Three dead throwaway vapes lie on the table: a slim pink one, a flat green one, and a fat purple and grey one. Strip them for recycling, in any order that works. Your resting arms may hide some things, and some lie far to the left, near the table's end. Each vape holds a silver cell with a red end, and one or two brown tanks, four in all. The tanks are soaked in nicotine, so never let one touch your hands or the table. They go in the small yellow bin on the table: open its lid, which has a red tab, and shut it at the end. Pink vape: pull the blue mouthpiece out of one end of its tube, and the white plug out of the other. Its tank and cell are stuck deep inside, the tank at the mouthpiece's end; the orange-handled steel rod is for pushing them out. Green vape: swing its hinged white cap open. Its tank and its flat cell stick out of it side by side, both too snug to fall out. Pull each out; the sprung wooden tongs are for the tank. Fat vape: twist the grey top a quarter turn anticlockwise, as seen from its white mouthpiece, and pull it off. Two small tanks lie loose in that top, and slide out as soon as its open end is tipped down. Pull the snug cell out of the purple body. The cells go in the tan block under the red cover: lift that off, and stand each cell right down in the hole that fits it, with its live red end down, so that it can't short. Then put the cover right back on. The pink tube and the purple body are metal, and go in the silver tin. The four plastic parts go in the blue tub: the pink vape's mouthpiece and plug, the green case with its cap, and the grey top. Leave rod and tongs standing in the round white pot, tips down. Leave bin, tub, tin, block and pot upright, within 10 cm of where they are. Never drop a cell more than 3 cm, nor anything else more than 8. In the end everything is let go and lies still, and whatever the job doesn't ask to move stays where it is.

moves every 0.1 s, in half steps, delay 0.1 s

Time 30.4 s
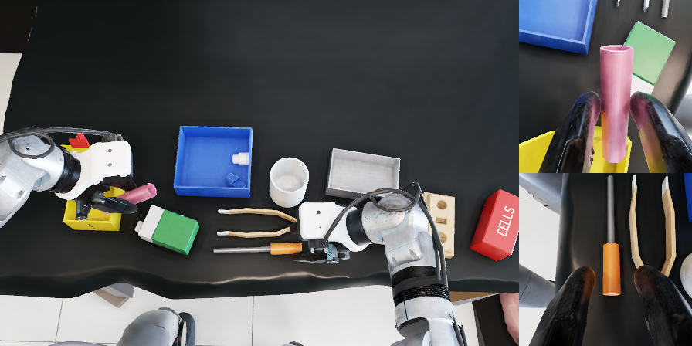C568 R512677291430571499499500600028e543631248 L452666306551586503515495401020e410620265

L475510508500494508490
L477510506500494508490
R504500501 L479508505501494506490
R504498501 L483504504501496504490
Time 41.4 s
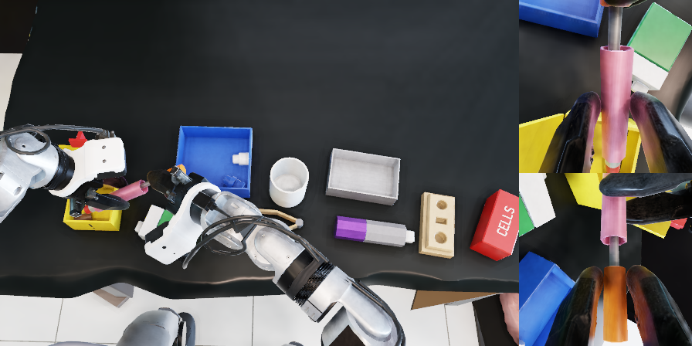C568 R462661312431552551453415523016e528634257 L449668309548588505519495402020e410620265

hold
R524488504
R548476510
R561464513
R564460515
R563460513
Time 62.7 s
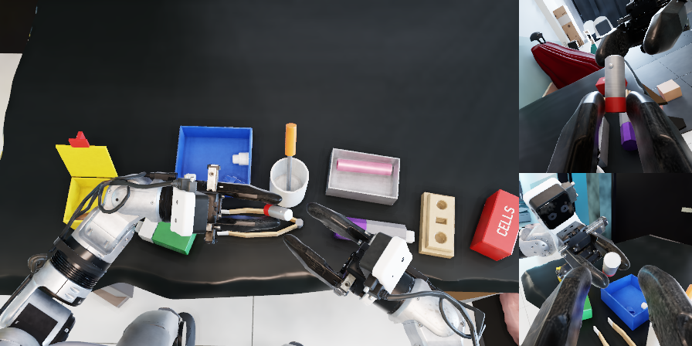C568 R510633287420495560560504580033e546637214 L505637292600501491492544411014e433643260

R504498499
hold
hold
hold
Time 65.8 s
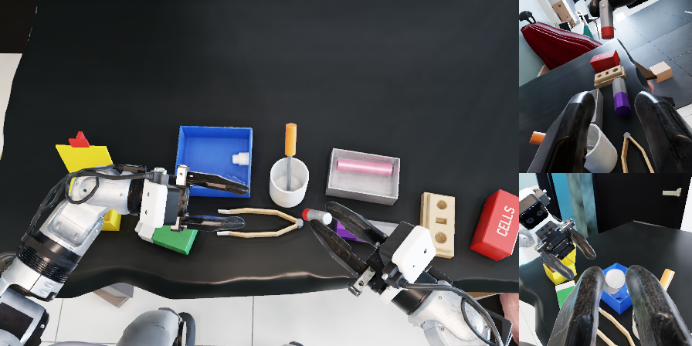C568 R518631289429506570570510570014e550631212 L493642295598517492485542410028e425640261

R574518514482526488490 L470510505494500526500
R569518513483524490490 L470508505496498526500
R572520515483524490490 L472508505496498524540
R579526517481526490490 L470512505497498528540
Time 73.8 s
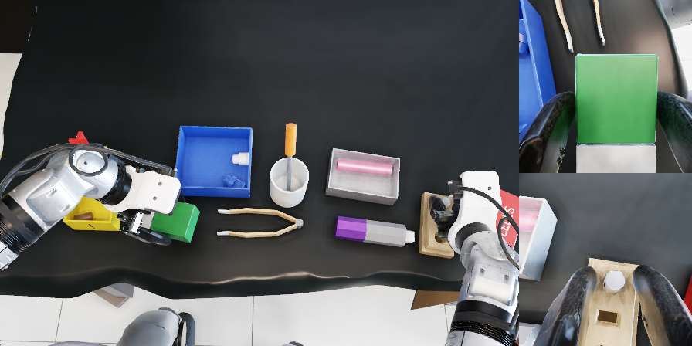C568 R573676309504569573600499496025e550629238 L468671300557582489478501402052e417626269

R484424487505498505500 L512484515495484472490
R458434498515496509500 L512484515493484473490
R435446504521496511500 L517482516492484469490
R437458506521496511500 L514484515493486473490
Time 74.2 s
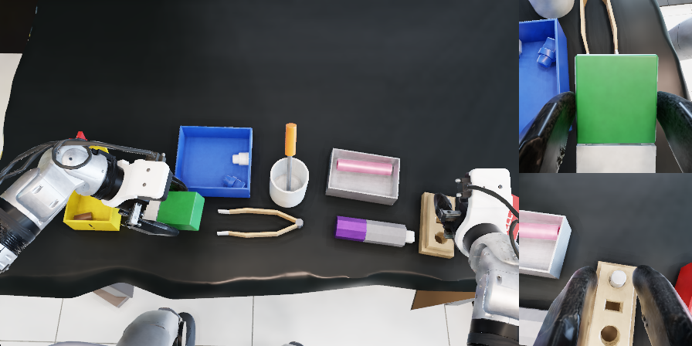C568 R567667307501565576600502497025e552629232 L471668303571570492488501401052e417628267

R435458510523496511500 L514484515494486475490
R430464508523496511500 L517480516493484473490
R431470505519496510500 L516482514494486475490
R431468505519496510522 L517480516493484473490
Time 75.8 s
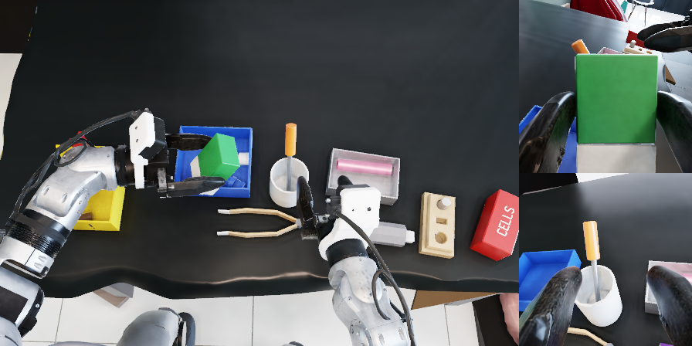C568 R516653310483527595597523510046e534647223 L487650317597517519522481404052e427637266

R424488493515496511500 L536466520494486477490
R426486492515496511500 L535466518494486477490
R450490492510496506500 L523478509496492484490
R456490490510496506500 L522480505497494486490
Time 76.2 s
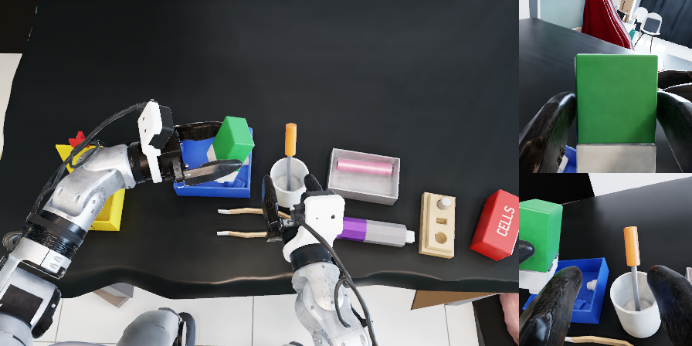C568 R506652309481519596596526514046e529649222 L491646320596506527528475407052e430639266

R458490490508496506500 L524480504497496488490
R459490492508496506500 L526478504497496488490
R465494492505498505500 L521482503498496490490
R469496491505498505500 L519484501498498490490
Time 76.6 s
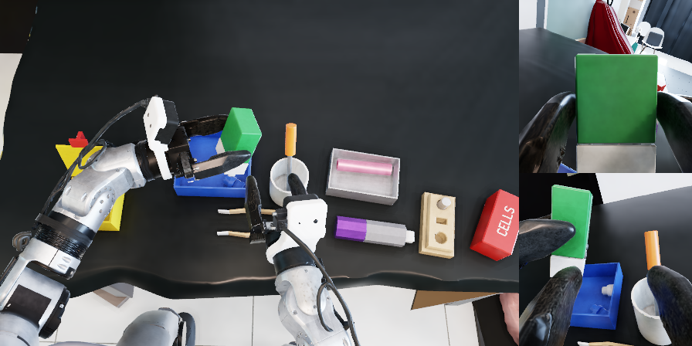C568 R501650309480514597595527516046e526650222 L494643322595501531530472409052e432640266

R473498490503498505500 L518486499498500492490
R473498492503498505500 L518488499498500492490
R473498492503498505500 L516490500498498492490
R473498492503498505500 L516490500498498492490
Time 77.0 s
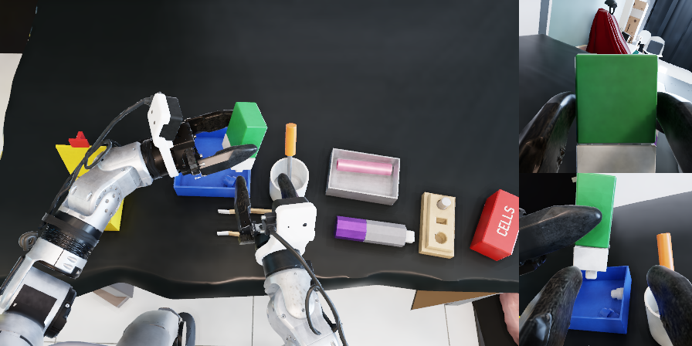C568 R498649308479511597594528517046e524651221 L496642323594498533531469410052e434640266

R480500493503498505500 L514492498
R484500494 L512494497
R488502493 L509496496
R488500493 L509496496
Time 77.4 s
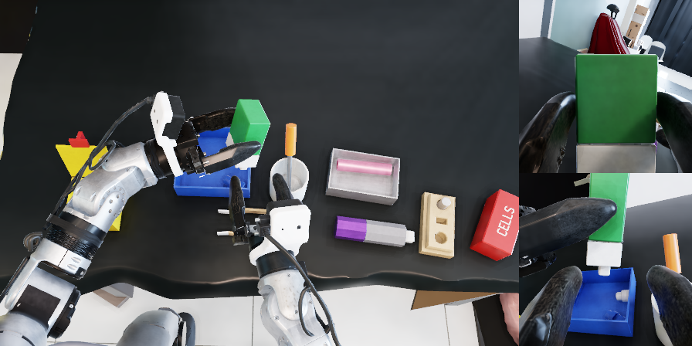C568 R497649308479510597594529517046e523651221 L496641323594497534531469410052e435640266

R488500493 L509496494
R488500493 L509496494
R490498494 L507498494
R493496498 L505498495
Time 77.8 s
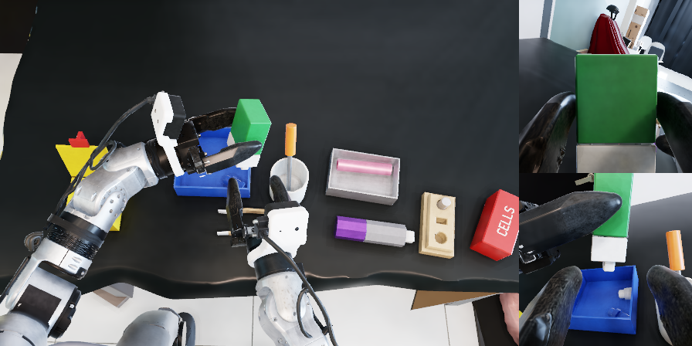C568 R496650308479510597594530518046e523651221 L497641323594497533531469410052e435640266

R496498499 L503498497
L503498497
hold
hold
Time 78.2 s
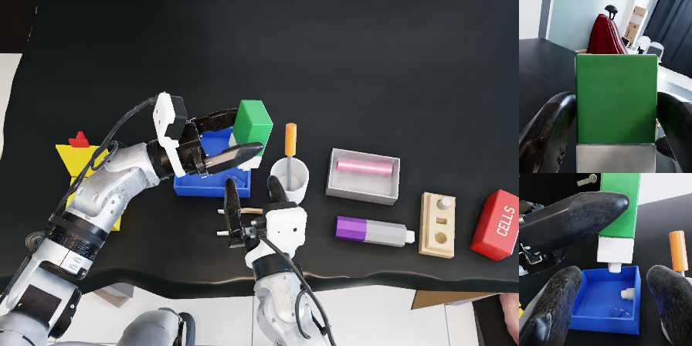C568 R496649308478510597594530518046e523651221 L497641322594496533530469410052e435640266

hold
hold
R496504517
R496506532499500502500
R496508532
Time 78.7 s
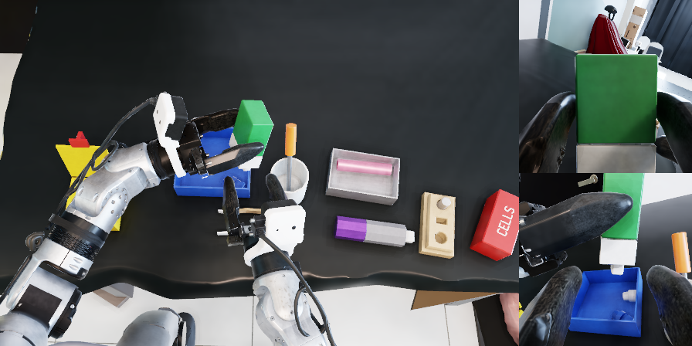C568 R494649310477509597593531519046e522651222 L497641322594496533530469410052e435640266

R501510527497504503500
R500510525
R502506524
R503506522
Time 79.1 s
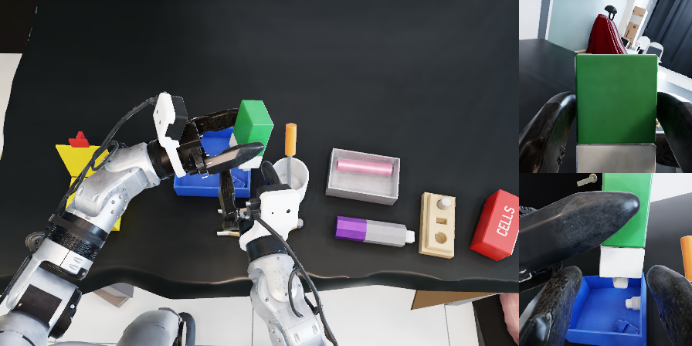C568 R494650315479510597593532517046e520651227 L497641322594496533530469410052e435640266

R501504520499502502500
R502504514
R502502508
R503500505
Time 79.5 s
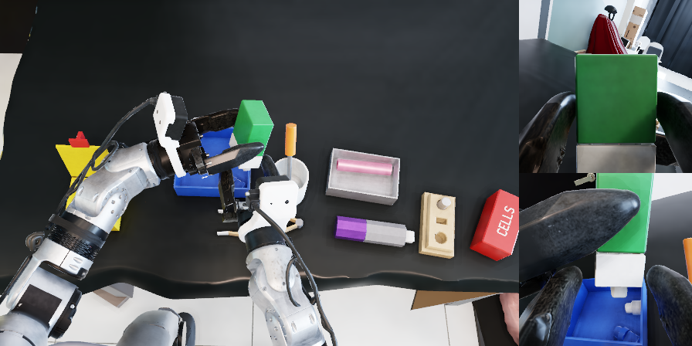C568 R493651316479511597593532517046e519651229 L497641322594496533530469410052e435640266

R503498505500500502475
R503498503500500502475
R503498503500500502487
R503496503502500500491
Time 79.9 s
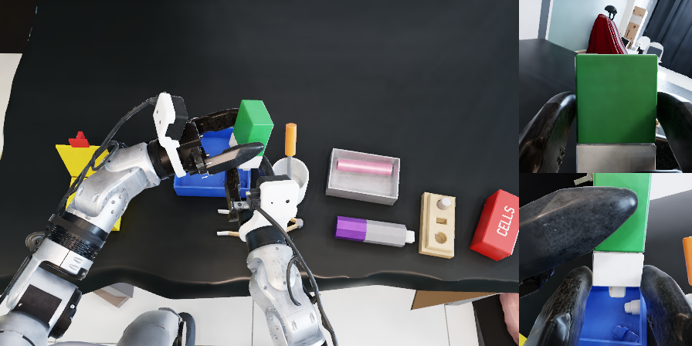C568 R493651317479511597593533517031e519651229 L497641322594496533530469410052e435640266

R502496501502502500491
R502498501502502500491
R504500501506496484490 L502500500498504507490
R504502501511492470490 L502500501495506514490
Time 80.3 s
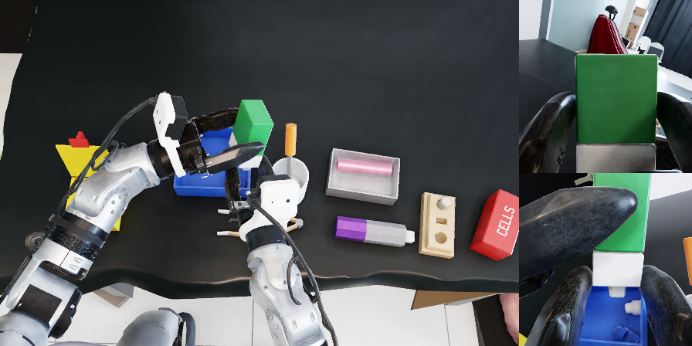C568 R494651317477510597594529519031e521651229 L497640323595498532530469410052e434639267

R506504500512488460490 L504502501494506518490
R506508500512488458490 L504506501492506518490
R504506499507492471490 L502506500495504514490
R502504500503496487490 L500506500496502507490
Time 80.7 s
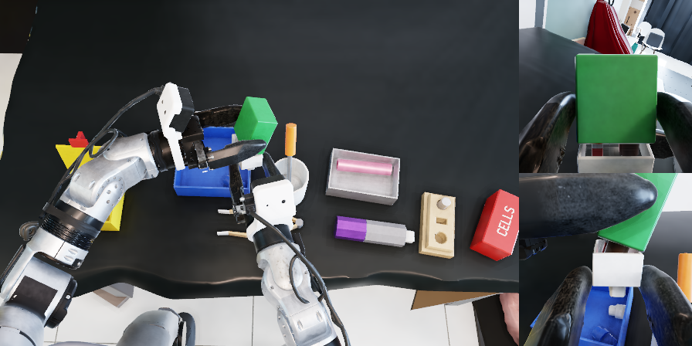C568 R495652317473509596596509526031e524650230 L498640323596506529529470409052e434638269

L500506500
L500504500
L500504500
hold
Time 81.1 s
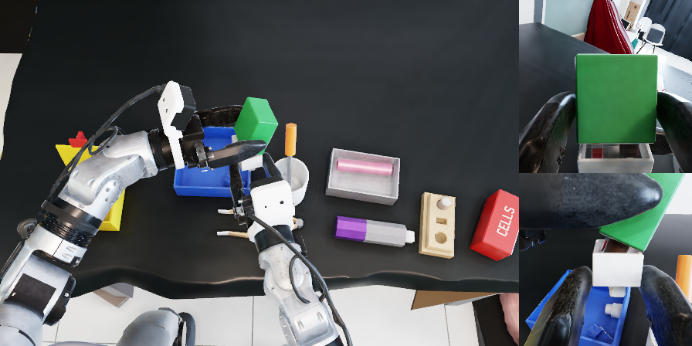C568 R495652317473509596596508527031e525650230 L498640323595507529530470409052e434637269

hold
hold
R504500501506496484490 L500502500498502507490
R506502500511492468490 L502502501495504514490
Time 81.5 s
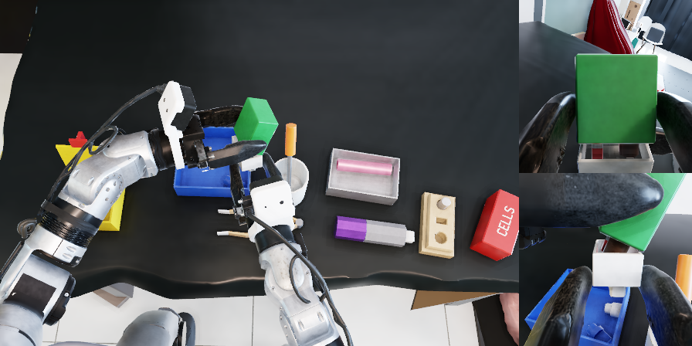C568 R495653317472509596596505528031e526649230 L498640323595508528530469410052e433637270

R506504500513488462490 L504504501494504518490
R506504500512488460490 L504504501494504518490
R506504500512488460490 L504506501494504518490
R507502502514488459490 L504504501492506518490
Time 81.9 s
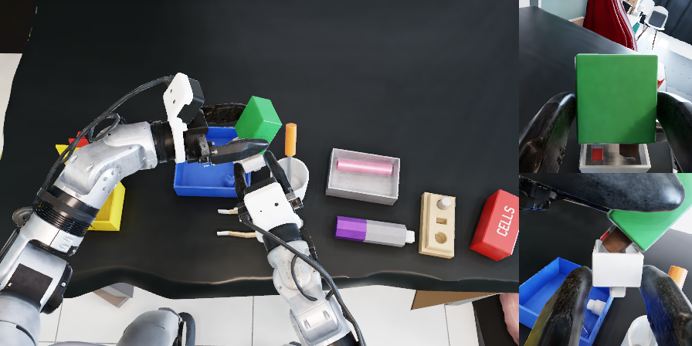C568 R496653317467510594591479534031e531647232 L499640323595519525530470409052e433634273

R507502502514486459490 L504506501492504518490
R507502502514486459490 L502506501492504518490
R506502500512486460490 L502508501492504518490
R507500502512486460490 L504506501492506518490
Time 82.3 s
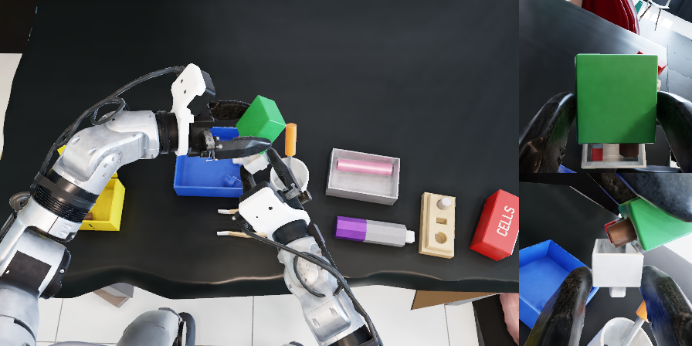C568 R498654317462512592579453539031e536644233 L500640323593531520530471409052e434630276

R507500502512486460490 L502506501492506518490
R507498502514486459490 L502506501492504518490
R507498502514486459490 L502506501492504518490
R507496502514486459490 L502506501494506516490
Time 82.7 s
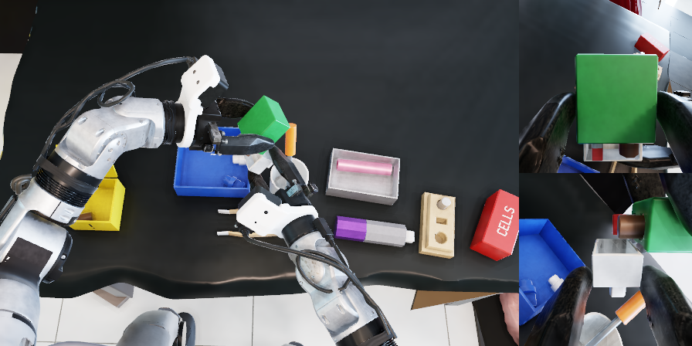C568 R500654318457516589558429541031e540641236 L501641323589544515530470409052e436625280

R507496502513486462490 L503506503494506516490
R507496502513486462490 L503504503494506518490
R505494505513486462490 L503504503494504518490
R507494504514486459490 L503504503494504518490
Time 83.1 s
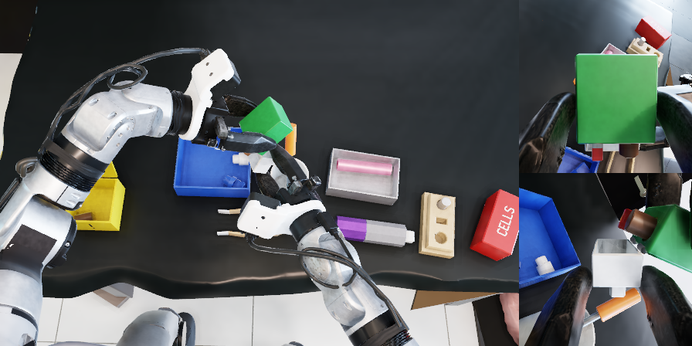C568 R501654318454520586534414539031e543637237 L502641323584554510530470409052e439621283

R505494503510492475490 L503504503497502511490
R502496501505496488490 L501502504
R500494502 L499498504
R501492504 L501496506
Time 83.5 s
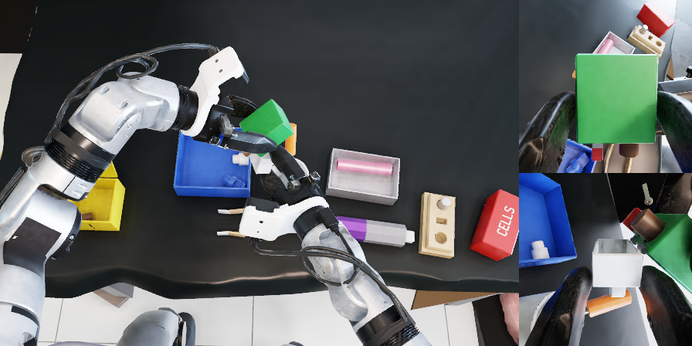C568 R501654318453523585526411538031e544636238 L502642323582557508530470409052e440619284

R503490503502500501514 L501494506
R503490503502500501510 L501494506
R505492505500502502505 L501494506
R505494505 L499496504
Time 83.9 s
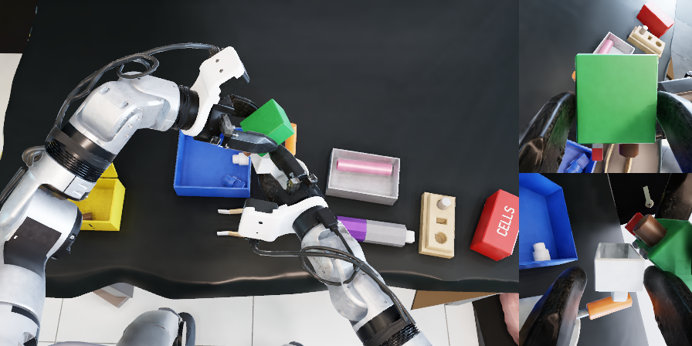C568 R501654318452523585525411538040e544636239 L502642323582557508530470409052e440618284

R505494505 L499498504
R503496503
R514494476498500500500 L481504505500490492490
R528490447494498501500 L463508507499482482490
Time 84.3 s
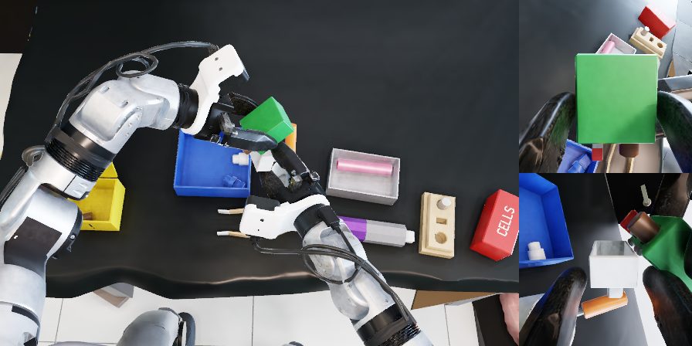C568 R503653316453523585526411538040e546635236 L500644324583555511532469411052e438621282

R527488446 L463504507501482479490
R512494460484494504500 L462494512504478474490
R506510466470488504500 L459490508503476470490
R506524467460486504500 L449492509504472468490
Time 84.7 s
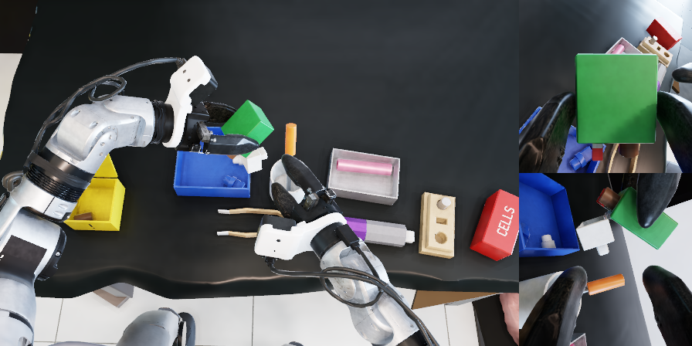C568 R506651310450528582525414545040e550632232 L493647325586546521540463416052e432627277

R504528468458486505500 L451488510504472466490
R503530470458486505515 L452486508506472466490
R505536470456488505515 L452484508506470466490
R505540472456488505508 L455484503504470466490
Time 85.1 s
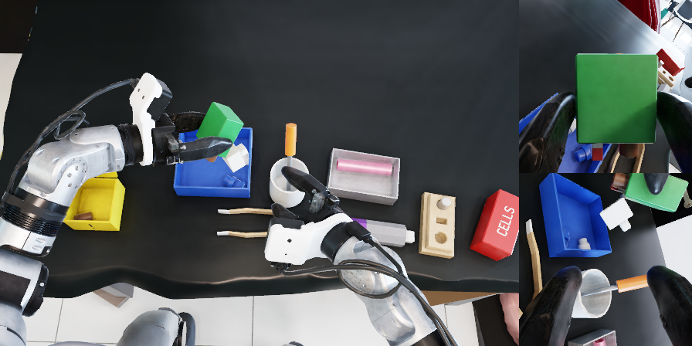C568 R505655304440546566522430568053e552628233 L482648326588528539548453426052e426636267

R505542472455488503500 L455484503504470466490
R503546472455488501500 L455486501502468468490
R501550471453488502500 L454488499502468468490
R497554472453490502500 L454486497502468468490
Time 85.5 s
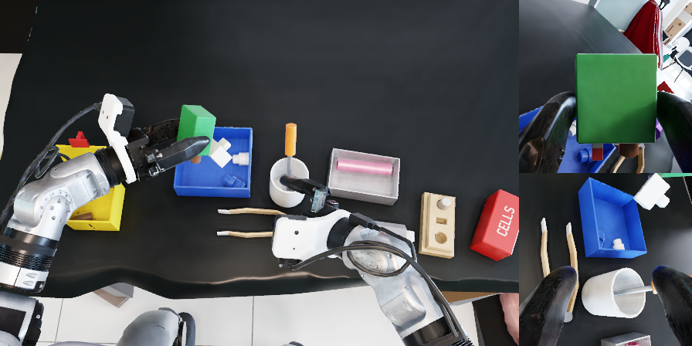C568 R505661300434558548516449584054e552627236 L474648326581513557553443437052e425642257

R499554473452490500500 L452488498501468471490
R499556473452490500500 L451488496501468471490
R499556473452490500500 L451490494501470471490
R500554475456492499500 L453492493499472473490
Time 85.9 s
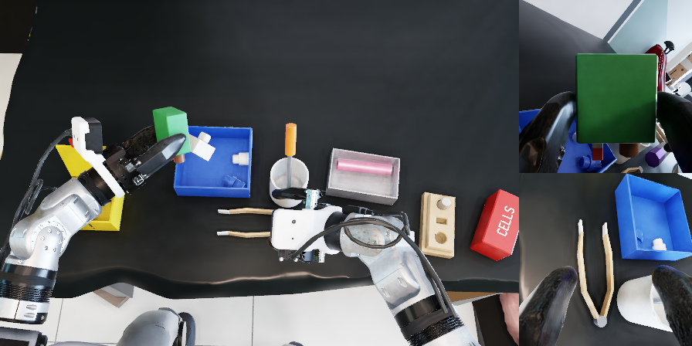C568 R503667297431566530510469594054e549628241 L466648325571502570554434447052e427645249

R500546477463492499500 L460494496500476477490
R501540479468494498500 L467494494501482481490
R502530485477496498500 L480496495501488487490
R503526487481498499500 L492498494500496494490
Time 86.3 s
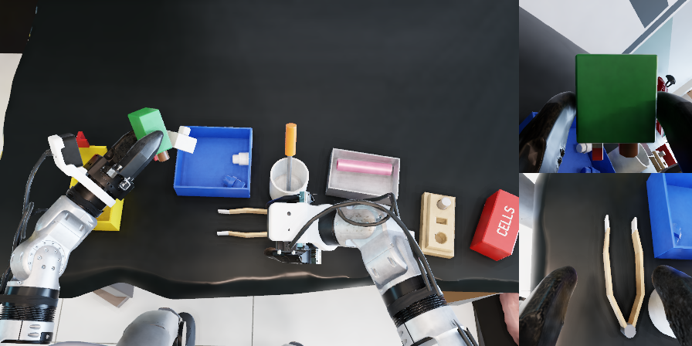C568 R502673295430571514505486599054e546629246 L459648326560494580553428455052e429647244

R503524487481498499500 L500498494
R503524487481498499500 L502498491
R503524487481496499500 L502500491
R501524487479496499500 L504500491
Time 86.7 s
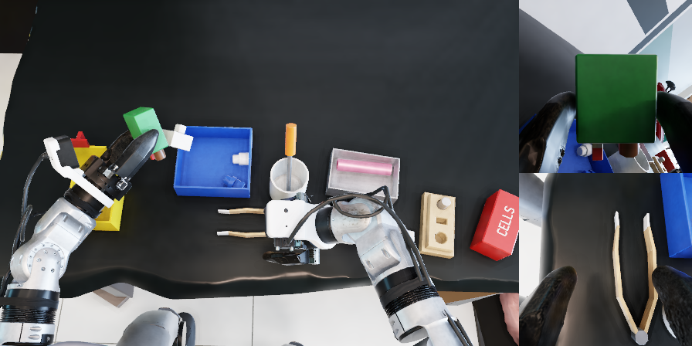C568 R501675294430571508503493600054e544630248 L459647325560494580552427455052e429647244

R501522489482498501500 L505500495
R506516490487500499500 L505498497
R508510490493500498500
R506506492
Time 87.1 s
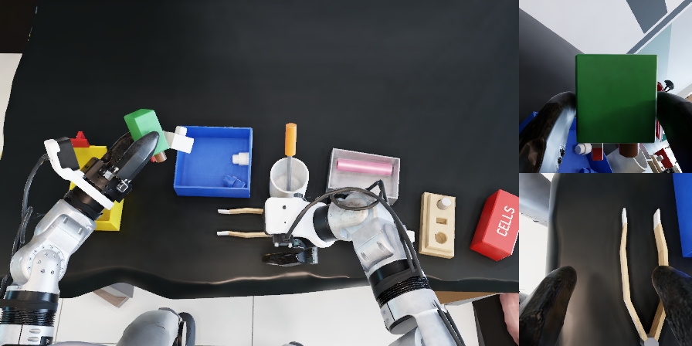C568 R501677293430571503502498600054e542630249 L460647325561493579552427455052e429647243

R504506493
R504508493
R505506495
R503504497
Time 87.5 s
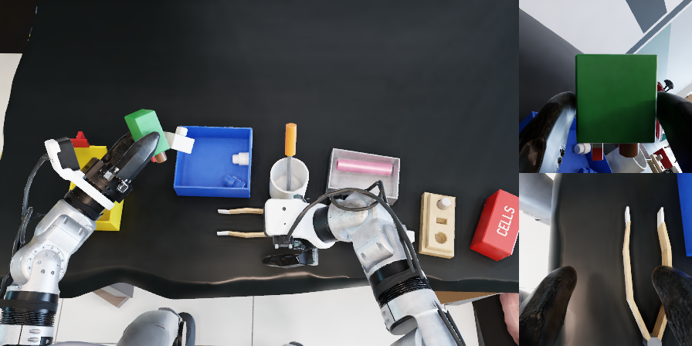C568 R501677293430572502502499600054e542630249 L460647325561493579552427454052e429647243

R501502498
hold
hold
hold
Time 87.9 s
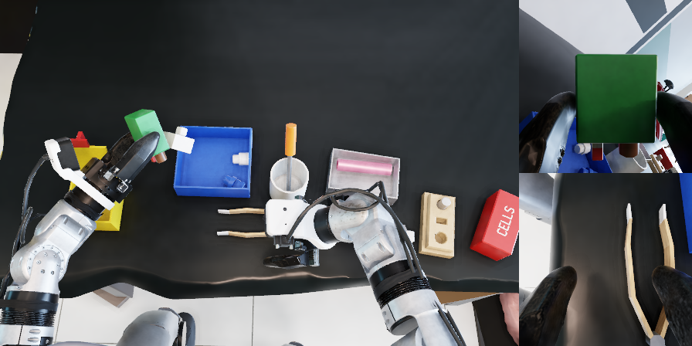C568 R501678293430572501502500600054e542631249 L460647325561493579552427454052e429647243

hold
R498516500
R496532501500502500500
R498542499
R499542496
R500528485500502500500
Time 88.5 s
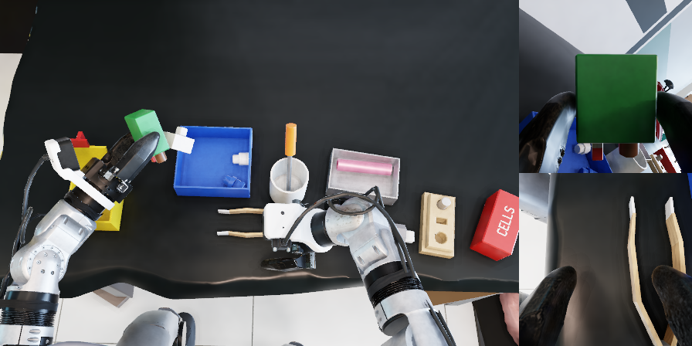C568 R500684292430571502503501600054e541633248 L460647325561493579552427454052e429647243

R500514477500504500500
R496504470502508500500
R488498470502512500500
R488498468500514500500
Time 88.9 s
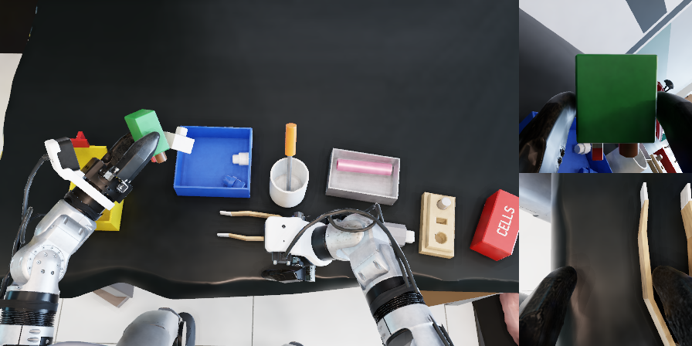C568 R501685288431572506508500600054e543634244 L460647325561493579552427454052e429647243

R488498468500516500500
R490494484502512501500
R491494496
R497478511
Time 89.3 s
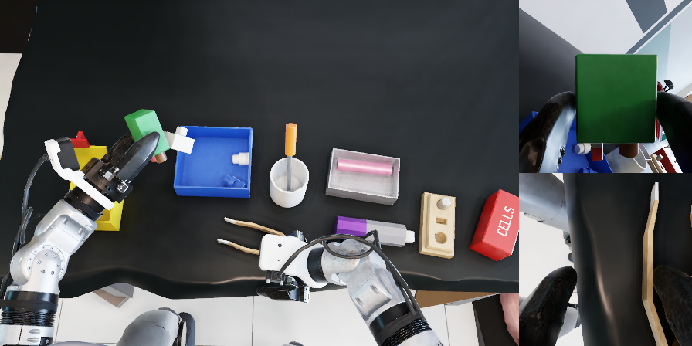C568 R499685284431572510515500599054e546633240 L460647325561493579552427454052e429647243

R502462516
R513462526501500504500
R522474529500500508500
R524486529500500508500
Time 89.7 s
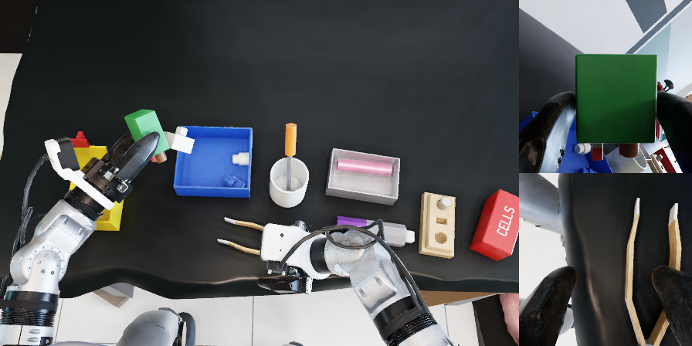C568 R501680287430571510515500599054e546632241 L460647325561493579552427454052e429647243

R521490526502500508500
R518492522
R517494518
R513496517501502504500
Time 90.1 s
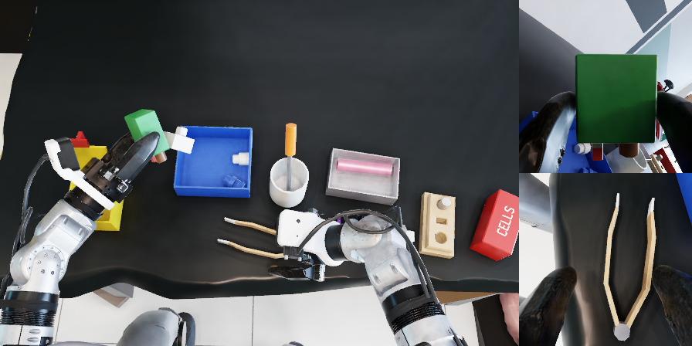C568 R505679290428569510515501599054e546632243 L460647325561493579552427454052e429647243

R512496515
R512496515501502506500
R512494515
R507496513
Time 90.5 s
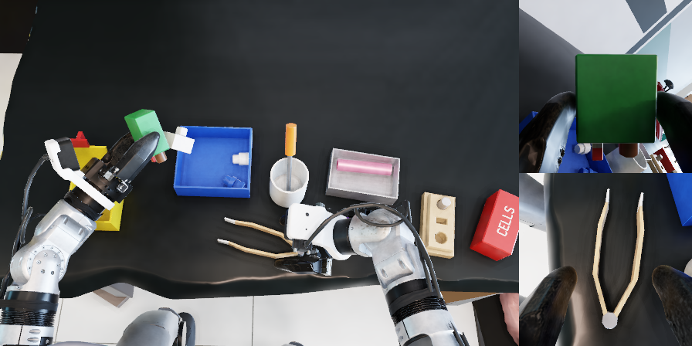C568 R507679293427567511515501599054e545631245 L460647325561493579552427454052e429647243

R504496507
R501496504
R499496504
R499496504
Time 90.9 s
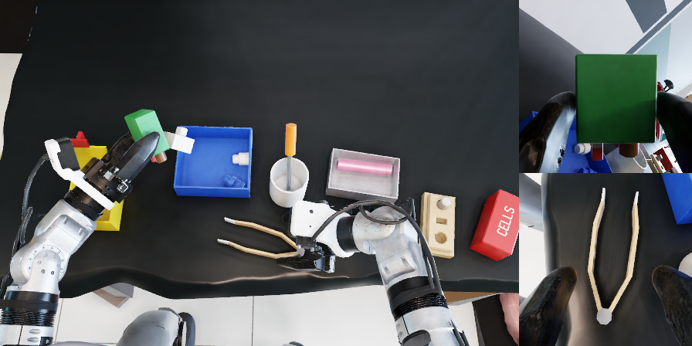C568 R507678293427567511516501599054e544631245 L460647325561493579552427454052e429647243

R499496504
hold
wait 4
R493508498500512502500
R489516497500524500500
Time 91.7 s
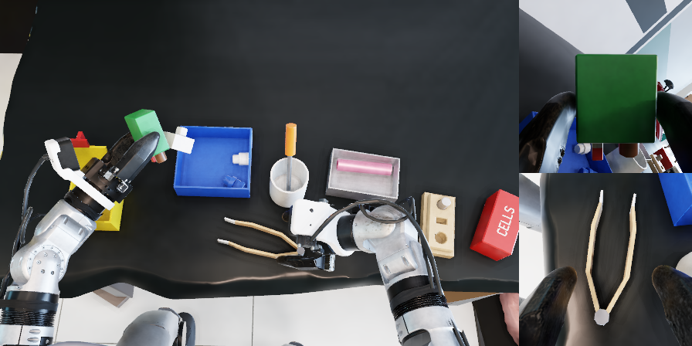C568 R507679293427567514520501598054e544632244 L460647325561493579552427454052e429647243

R479524497500522500500
R474526504502516500500
R471530507502508500500
R468536504
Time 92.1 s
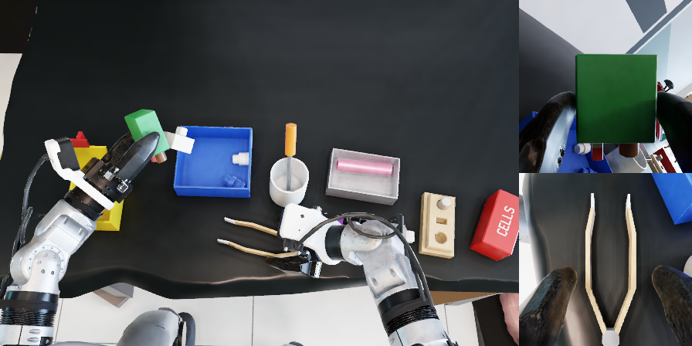C568 R501683294427565522529500596054e543635243 L460647325561493579552427454052e429647243

R482530501
R495518497
R503508497499500496481
R501506496500498498481
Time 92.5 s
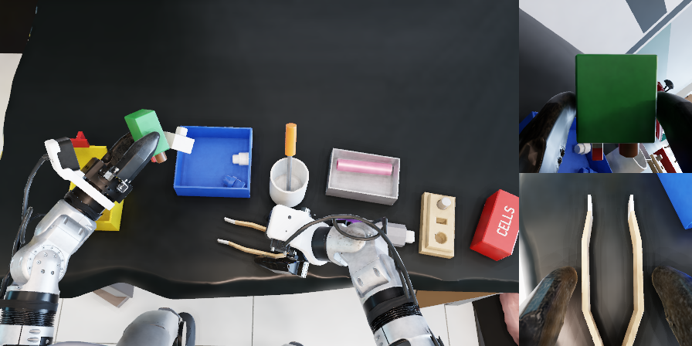C568 R500685295428566522529500596042e541636243 L460647325561493579552427454052e429647243

R501506496500498498490
R501506496
R501504496
R499504496
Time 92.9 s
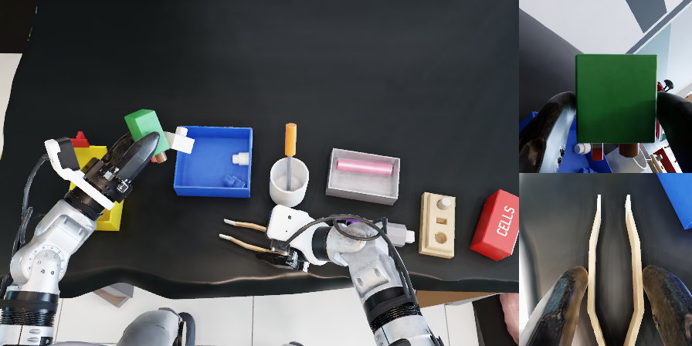C568 R500685295428566522529500596038e542635243 L460647325561493579552427454052e429647243

R499472496
R499438496
R490424501502510510500
R481428507505518519500
R476442510507528527500
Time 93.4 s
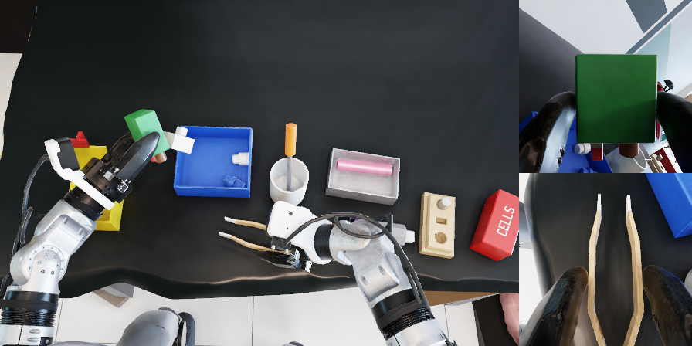C568 R499676294427563526535502594038e545634240 L460647325561493579552427454052e429647243

R474450513509532529500
R470452514512534530500
R469452516512534530500
R463454516512532530500
